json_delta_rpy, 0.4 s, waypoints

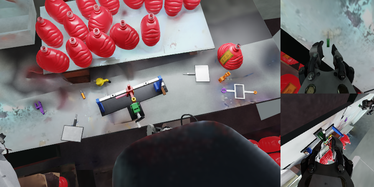R 296 -46 117, 43 66 -62, -8 71 70, 27. L 441 618 26, 38 33 -87, 63 -78 -2, 24. Camera 163 35 1042, 31 -8 -95, -26 -97 0

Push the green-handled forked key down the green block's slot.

{"right": {"position": {"x": 0.0, "y": 0.3, "z": 0.2}, "rotation": {"roll": -0.1, "pitch": 0.1, "yaw": 0.0}, "grip": 0.23}, "left": {"position": {"x": 2.8, "y": 1.7, "z": -6.3}, "rotation": {"roll": -0.3, "pitch": 0.0, "yaw": 0.0}, "grip": 0.00}}
